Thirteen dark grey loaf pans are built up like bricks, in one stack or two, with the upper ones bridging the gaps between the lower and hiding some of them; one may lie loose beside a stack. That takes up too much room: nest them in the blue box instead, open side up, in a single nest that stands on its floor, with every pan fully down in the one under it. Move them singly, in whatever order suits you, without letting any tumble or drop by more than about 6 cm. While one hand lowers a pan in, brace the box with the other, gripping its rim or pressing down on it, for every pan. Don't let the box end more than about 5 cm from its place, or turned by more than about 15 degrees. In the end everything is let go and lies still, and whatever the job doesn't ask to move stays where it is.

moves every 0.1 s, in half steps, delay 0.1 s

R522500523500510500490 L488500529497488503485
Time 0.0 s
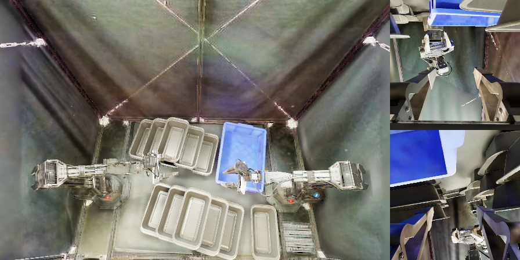C563 R535769316414550511478483404058 L480751327598517509491497600056

R543500545501518502490 L476498558495476504485
R572496576499534496495 L462496587482460510491
R589496598497544490500 L455496604471448515500
R603496608490554482500 L449490606462444518500
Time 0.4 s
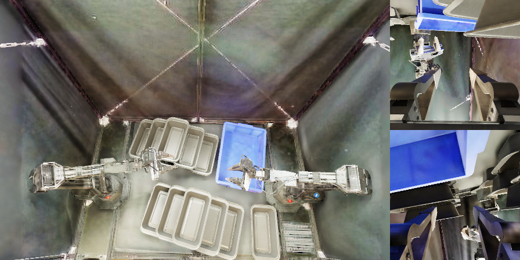C563 R545769326418552524463483409048 L475753338593526526472504596043

R610498610485560478500 L449482604457444516500
R611496608476562476500 L443480600452444513500
R607484607474564477500 L438480597447446510500
R599480601466562479500 L435476587444450507500
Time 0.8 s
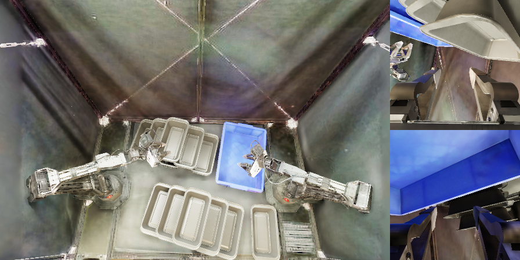C563 R565771345440568543430482431048 L465752355577546544441523578043

R595480596462560480500 L433476580442450503500
R591484591457558484500 L439492567440456504500
R591484589453556485500 L443510560437460505500
R591486589447550491500 L476534545433474508500
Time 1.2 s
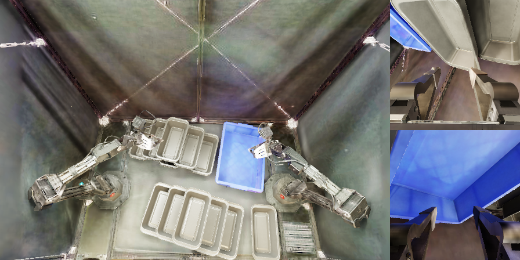C563 R581769360465585540409479465048 L453753367561567542422543546043

R591486589446548496500 L506550532432486509500
R589492590443544505500 L536564522446496509500
R588500588440538510500 L549568522463500508500
R577526579438530515500 L546556521482502503500
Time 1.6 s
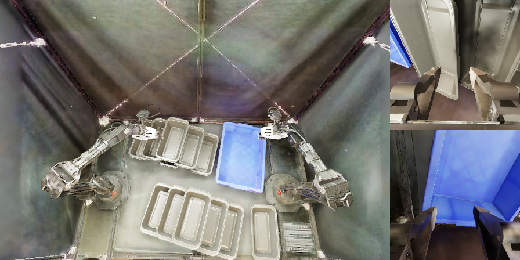C563 R595770373474595517403474495048 L455764371554581521417549526043

R563550566436522518500 L541540518
R524572536448508514500 L528514514
R495582512459500511500 L516496512
R500500500500500500500 L500500500500500500500
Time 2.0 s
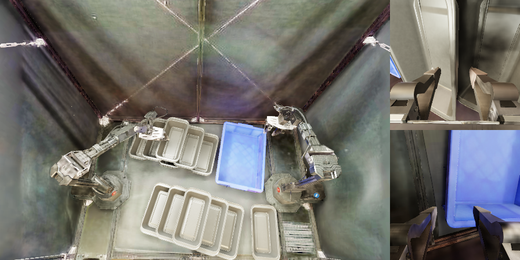C563 R603779380468594488406470513048 L460773372552584515416549523043

R500500500500500500500 L500500500
R508492504 L503496501
R506492505 L501494504
R503492503 L503494501
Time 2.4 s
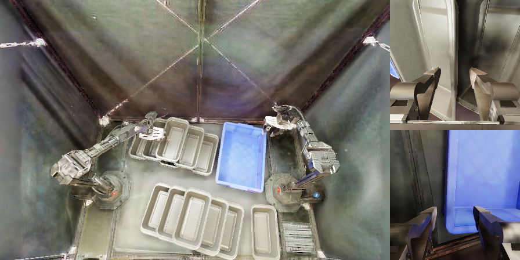C563 R603779380468594487406470514048 L460774372552584514415548523043

R501492504 L503494501
R503492501 L501492504
R507504502508504504500 L504488505505498494500
R511512503513506508500 L506484506506498494500
R511516503524514518500 L509478508506498494500
R510512505533522525500 L507476508505500496500
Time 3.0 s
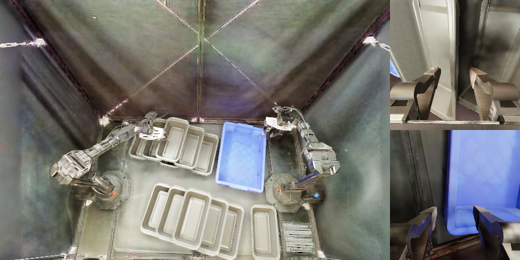C563 R603782380463593493407465513048 L461774373553583516416549523043

R501512510537524524500 L504480507
R494518514534522521500 L507478508
R485526513521514512500 L506480506
R483530512510508505500 L504480507
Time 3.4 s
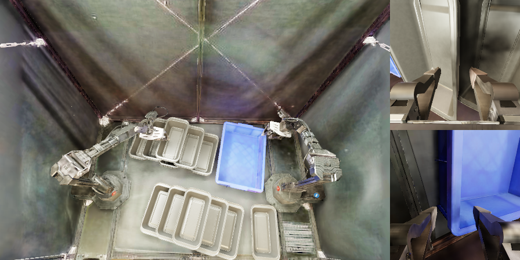C563 R602786381453587514414451515048 L461773373553583516416549523043

R488516508 L504482507
R492506502 L504482507
L506480506503498495500
R499496503 L504482507
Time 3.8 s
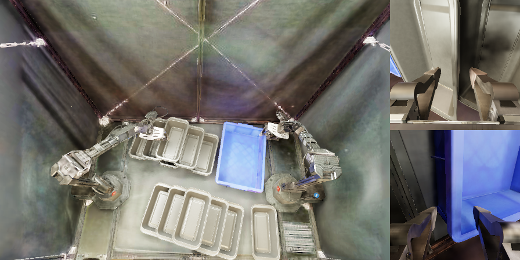C563 R601789382453587515415451516048 L461773373553583516416549523043

R500496500 L504482507
R497494499 L504482507
R500494500 L504482507
R498494501 L504482507
R499494498 L504482507
R498494501 L504482507
R498494501 L504484507
R500494500 L504482507
R500494500 L504482507
R498494501 L504482507
R498494501 L504484507
R498494501 L504482507
R501494502 L504482507
R501492502503500501460 L504482507503498497460
R501494502503500501460 L504482507503498497460
R498494501501500502465 L504482507503498497471
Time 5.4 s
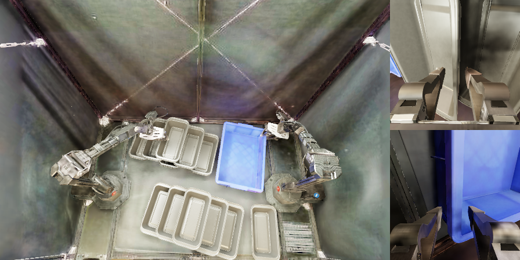C563 R601789382453587515415450516018 L461773373553583516416549523010

R500494500501500502483 L504482507505500496491
R500494500501500502483 L506480506505500494500
R500494500501500502483 L504480507505500494500
R499492503 L506482506
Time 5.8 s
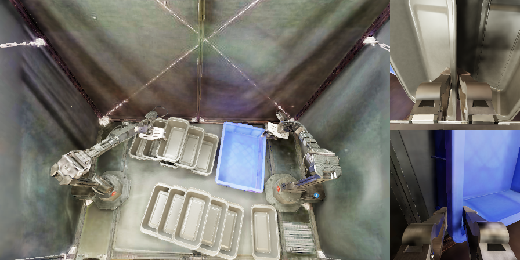C563 R601789382453587515415450516018 L461773373553583516416549524002

R498494501 L504464507
R499494503 L502446508
R499494503 L505412509505498496499
R500494500 L505388511505498496499
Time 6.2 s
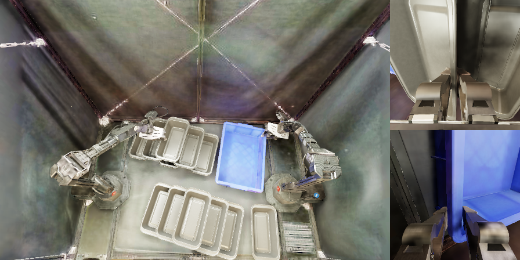C563 R601789382453587515415450516018 L461769372552584515416549523002

R501494502 L505418509505498494499
R501494502 L504460507505498494499
R501494502 L502482508505498494499
R498494501 L503482510505498494499
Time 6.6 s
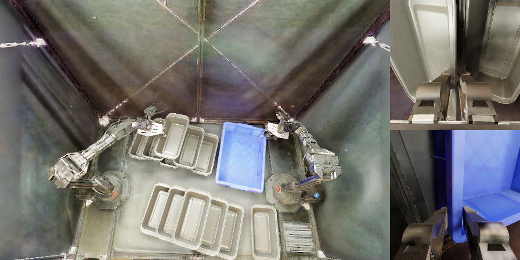C563 R601789382453587515415450516018 L461762373553583516416549523002

R499494503 L502484508
R498494501 L502484506
R501494502 L502482506
R501494502 L502484506
R498492501 L502484506
R499494503 L502484506
R500494500 L502484506
R501494502 L502484506
R500494500 L501484504
R498494501 L502484506
R498494501 L502484506
R501494502 L502484506
R501494502 L502484506
R501494502 L534486500
R498494501 L565488494
R499494503 L608486489
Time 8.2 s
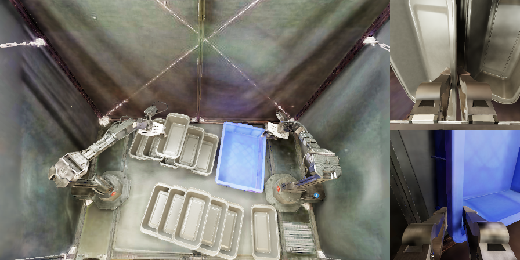C563 R601789382452587515415450516018 L465763372553584516416549522002

R501494502 L637480489506500498499
R501494502 L653478488506498498499
R498494501 L661474485508500500499
R499492503 L660472481508498500499
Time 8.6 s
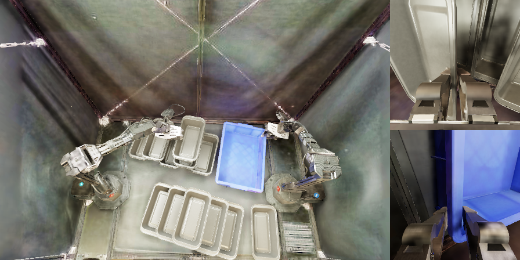C563 R601789382452587515415450516018 L490764368551585516414547521002

R500494500 L658472476508498500499
R500494500 L657474467508498498499
R501494502 L656476462506498498499
R498494501 L652482457506496498499
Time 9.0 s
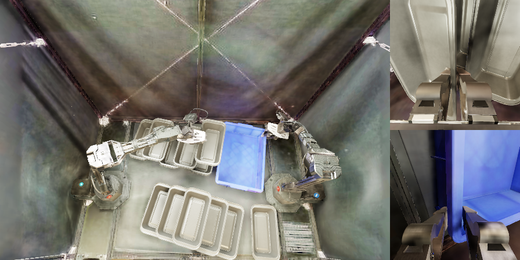C563 R601789382452587515415450516018 L517765362547586518412544520002

R498494501 L646486452506496498499
R501494502 L638502451505498496499
R501494502 L633514450506498494499
R501494502 L612534463504498492499
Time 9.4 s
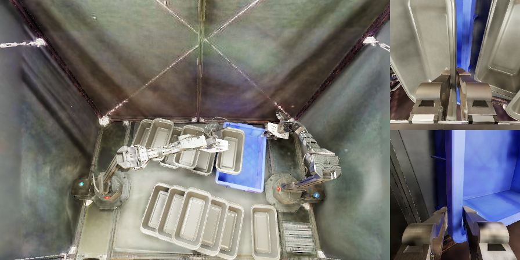C563 R601789382452587515415450516018 L538771353545587520411541519002

R499494503 L597542474504498492499
R498494501 L565544494503498491499
R499494503 L544538507505498490499
R500494500 L528518516505496488499
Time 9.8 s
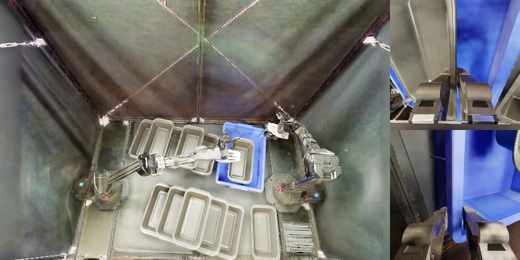C563 R601789382452587515415450516018 L553790347543588520410539520002

R498494501 L522504516503498489499
R499494503 L516480512503498489499
R499494504 L510466512503498491499
R501494504 L508456512503498491499
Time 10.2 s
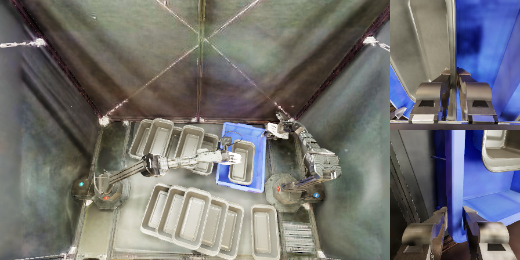C563 R601789382452587515415450516018 L555796348544587521411541520002

R501494502 L505458511502498493499
R501494502 L507454510501498491499
R501494502 L507458510501496491499
R501494504 L508454512503496491499
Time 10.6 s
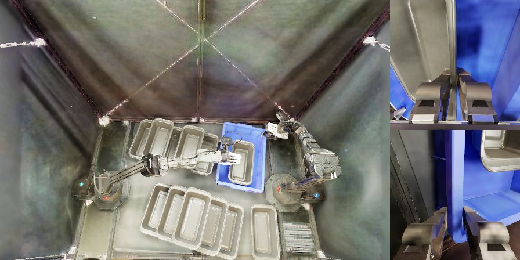C563 R601789382452587515415450516018 L555797348544587520411541520002

R499494503 L507454515503498491499
R501494502 L507452510503498491499
R501494502 L507452510501498491499
R501494504 L507450510502498493499
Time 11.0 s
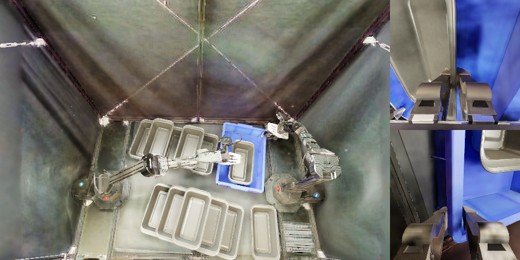C563 R601789382452587515415450516018 L555797348544587521411541520002

R501494504 L507450510501498491499
R499494504 L507450510503498491499
R501494504 L510444512503498489499
R501494502 L508446512503498491499
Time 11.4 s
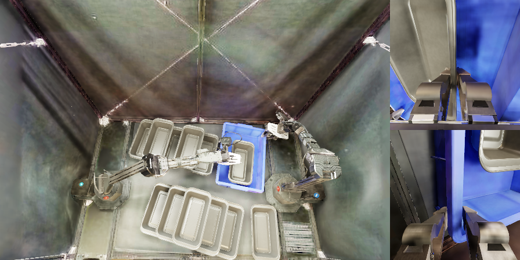C563 R601789382452587515415450516018 L555797348544587521411540520002

R501494504 L507446510503498491499
R499494504 L500500500500500500499
R499494504
R501494504
R499494504 L499492503
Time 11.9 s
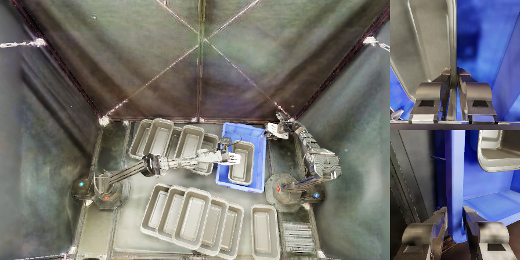C563 R601789382452587514415450516018 L555798348544587520411541519002

R501494504 L499488503
R501494504 L501478502502500499539
R499494503 L505464503502500499539
R501494504 L501430504501500497529
R506496505 L492400509502500499510
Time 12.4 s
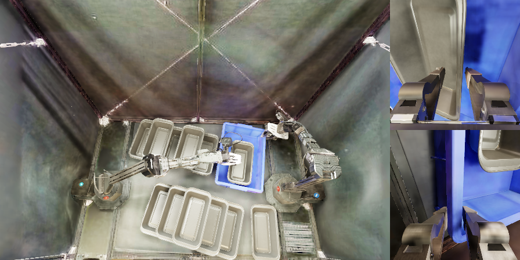C563 R600789381451586514415449516018 L555797346543588520410539520037

R508496506 L476368518
R508496504 L465342528502498493500
R508496506 L441326546503496489500
R508496506 L416336560503496491500
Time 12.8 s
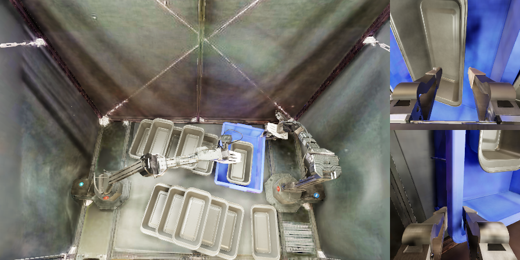C563 R600789381451586514415449516018 L549783347540590519409536521039

R508496506 L392360571503496491500
R508496506 L377382576503496491500
R509496508 L365406572503496491500
R508496506 L357420566503496491500
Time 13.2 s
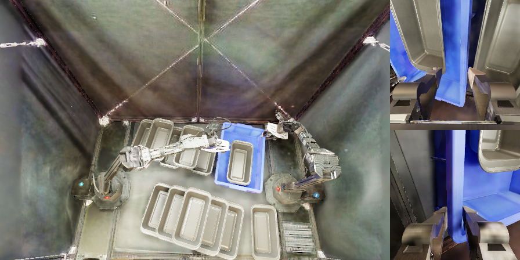C563 R600789381451586514415449516018 L529769358540590519409536521039

R508496506 L352432557505496488500
R508496506 L351442553506496486500
R508496506 L349454545506494486500
R508496506 L347460542506494486500
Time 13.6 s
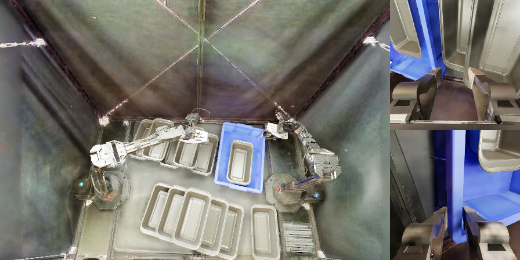C563 R600789381451586514415449516018 L504763366543588521410539521039

R508496506 L344470536507494487500
R508496506 L343474534508496487500
R508496506 L343482528506496486500
R508496506 L344488524506496486500
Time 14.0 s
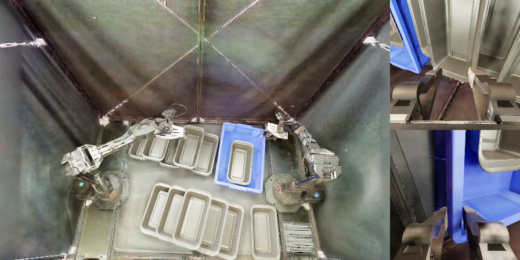C563 R600789382451586514415449516018 L477761371548585523413544523039

R506496505 L343500522505496488500
R504494505 L345510519503496489500
R501496504 L355528518501496491500
R501496504 L361542518501494491500
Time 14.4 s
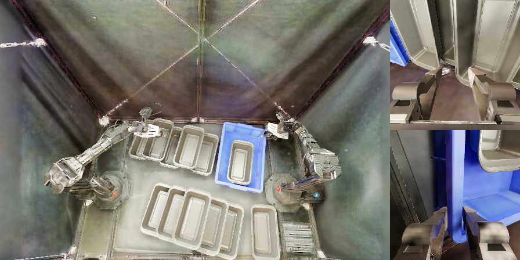C563 R600789382451586514415449516018 L450764374552582524415547526039

R501496504 L397560518498494494500
R501496504 L424564520498494494500
R501496504 L470564518499496496500
R501496504 L500558521499494496500
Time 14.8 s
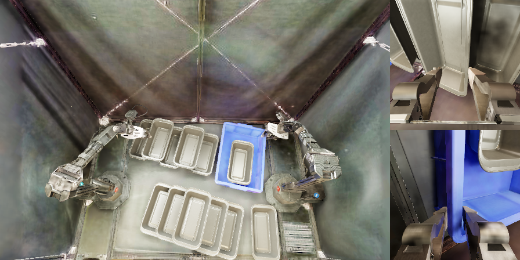C563 R600789382451586514415449516018 L435776377554581525416548525039

R501496504 L519552519
R501496504 L526544517
R501496504 L520524510
R503496503 L510510505
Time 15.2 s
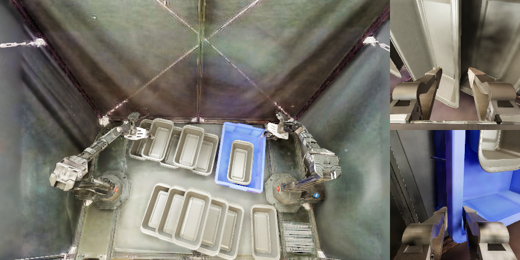C563 R600789382451586514415449516018 L439784380554580525416549523039

R501496504 L503500503
R501496504
R501496504
R501496504 L501496502
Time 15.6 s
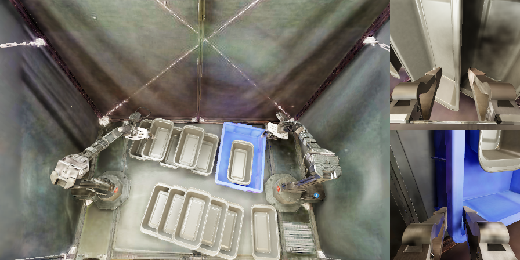C563 R600789382451586514415449516018 L439784381554580526416549523039

R501496504
R501496504
R501496504
R501496504 L501496502
R501496504
R501496502
R501496502
hold
R501498502
R501496504
R501496504 L500498500500500500461
R501496504 L501496502500500500461
L501498502500500500475
L501496502500500500494
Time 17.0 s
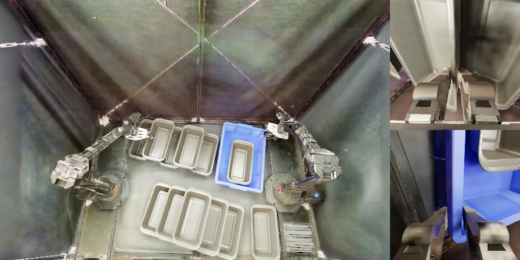C563 R600789382451586514415449516018 L439784380554580525416549523004

R501496504
R501496502
L499496504
R501496504 L501478504
L501460504
L502428506
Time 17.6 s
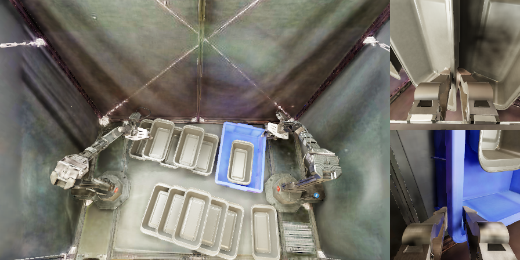C563 R600789382451586515415450516018 L439782380554581524416549523004

L502406508
L502436508
R501496504 L500480506
L500500506
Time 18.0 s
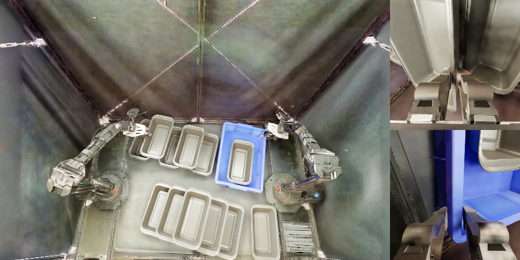C563 R600789382451586515415450516018 L439773380554581524416549523004

L500500506
L501500504
hold
hold
L499500504
L499500504
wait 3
L523480495
L546464486
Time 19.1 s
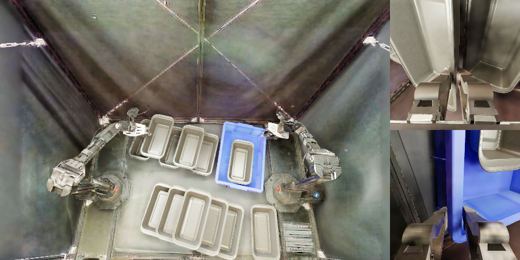C563 R601789382452586515415450516018 L439772380553581525416549522004

L585444476
L608436470506504498497
L632446467508506498497
L642460466508504498497
